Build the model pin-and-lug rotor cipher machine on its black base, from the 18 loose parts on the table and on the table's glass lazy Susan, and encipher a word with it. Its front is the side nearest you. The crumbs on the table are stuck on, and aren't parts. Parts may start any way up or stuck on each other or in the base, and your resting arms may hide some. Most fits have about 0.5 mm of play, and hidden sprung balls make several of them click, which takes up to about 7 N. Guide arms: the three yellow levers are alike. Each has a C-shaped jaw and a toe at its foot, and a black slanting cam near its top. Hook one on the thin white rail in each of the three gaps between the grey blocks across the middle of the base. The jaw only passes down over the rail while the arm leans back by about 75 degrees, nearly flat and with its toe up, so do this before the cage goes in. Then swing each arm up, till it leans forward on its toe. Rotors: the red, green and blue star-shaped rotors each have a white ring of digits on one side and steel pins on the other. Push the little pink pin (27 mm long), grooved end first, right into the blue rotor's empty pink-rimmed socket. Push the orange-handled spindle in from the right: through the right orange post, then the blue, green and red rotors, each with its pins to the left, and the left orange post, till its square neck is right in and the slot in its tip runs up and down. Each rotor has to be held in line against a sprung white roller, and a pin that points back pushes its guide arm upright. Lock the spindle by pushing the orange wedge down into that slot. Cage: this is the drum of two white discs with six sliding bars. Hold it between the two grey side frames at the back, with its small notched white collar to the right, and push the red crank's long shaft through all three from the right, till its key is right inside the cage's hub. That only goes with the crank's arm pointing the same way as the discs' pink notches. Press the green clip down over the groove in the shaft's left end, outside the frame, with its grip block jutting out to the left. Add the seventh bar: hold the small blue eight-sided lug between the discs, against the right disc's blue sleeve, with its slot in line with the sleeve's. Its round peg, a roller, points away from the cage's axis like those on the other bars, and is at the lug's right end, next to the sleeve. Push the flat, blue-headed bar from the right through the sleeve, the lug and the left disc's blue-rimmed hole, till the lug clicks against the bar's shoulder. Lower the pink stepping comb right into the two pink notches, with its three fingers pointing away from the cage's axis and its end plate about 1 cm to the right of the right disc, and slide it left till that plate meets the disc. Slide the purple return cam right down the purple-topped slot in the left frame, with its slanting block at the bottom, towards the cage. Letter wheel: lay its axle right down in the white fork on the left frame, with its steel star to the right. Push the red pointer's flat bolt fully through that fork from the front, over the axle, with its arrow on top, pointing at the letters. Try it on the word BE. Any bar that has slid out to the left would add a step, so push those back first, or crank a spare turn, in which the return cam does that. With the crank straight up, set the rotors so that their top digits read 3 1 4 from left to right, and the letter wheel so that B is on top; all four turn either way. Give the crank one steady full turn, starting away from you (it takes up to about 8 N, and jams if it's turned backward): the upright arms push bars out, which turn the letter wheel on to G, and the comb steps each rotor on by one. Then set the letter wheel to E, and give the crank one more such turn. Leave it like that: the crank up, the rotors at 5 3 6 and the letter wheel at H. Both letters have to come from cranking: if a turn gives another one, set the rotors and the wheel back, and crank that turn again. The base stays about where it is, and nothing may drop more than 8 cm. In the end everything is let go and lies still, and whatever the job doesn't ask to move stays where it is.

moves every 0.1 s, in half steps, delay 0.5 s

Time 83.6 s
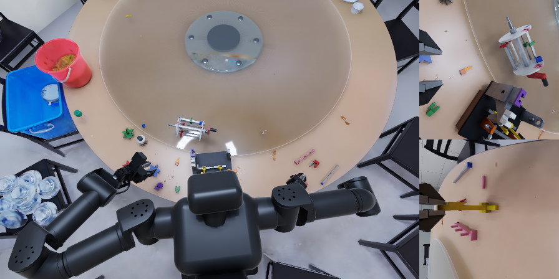C571 R621791299561563548438500578008e632697261 L426764309542582540570499428037e377673220

R443458546482494509492
R467470533492496504492
R465474533492496506492
R451476531480496509492
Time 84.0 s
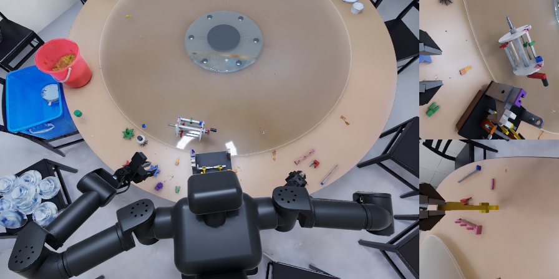C571 R615781301558570541436508577008e634687249 L426764309542582540570499428037e377673220

R443466548484494508492
R443468550484494508492
R441470548480494511492
R445472548484494510492
